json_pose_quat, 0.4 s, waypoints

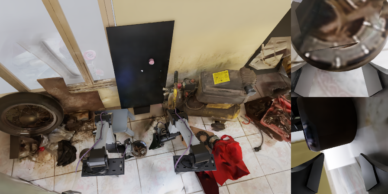R 169 -41 51, -18 91 -39, 16 -36 -92, 72. L 159 106 33, 2 -89 -45, -100 0 -4, 87. Camera -112 34 1413, 46 -3 -89, -4 -100 1
{"right": {"position": [0.169, -0.041, 0.051], "rotation": [0.553, -0.824, -0.118, 0.029], "gripper": 0.072}, "left": {"position": [0.159, 0.106, 0.033], "rotation": [0.358, 0.593, -0.611, 0.384], "gripper": 0.087}}

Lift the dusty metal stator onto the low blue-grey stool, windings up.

{"right": {"position": [0.174, -0.040, 0.051], "rotation": [0.550, -0.825, -0.123, 0.025]}, "left": {"position": [0.157, 0.103, 0.032], "rotation": [0.357, 0.586, -0.614, 0.389]}}
